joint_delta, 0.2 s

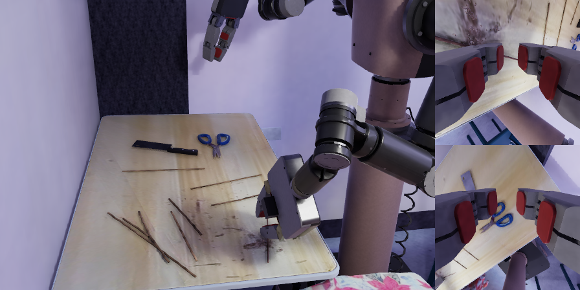R joints -23 117 -86 104 -43 -147 -157, 430 -420 260, 32 -2 -95, -67 -72 -21, 37. L joints -108 -86 88 -100 -49 107 -25, 386 234 23, 7 -67 -74, 8 -74 67, 34. Camera 632 1169 659, -13 -90 -41, -99 14 0

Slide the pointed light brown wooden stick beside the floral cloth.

R500500500500500500500499 L476513499541495489514502
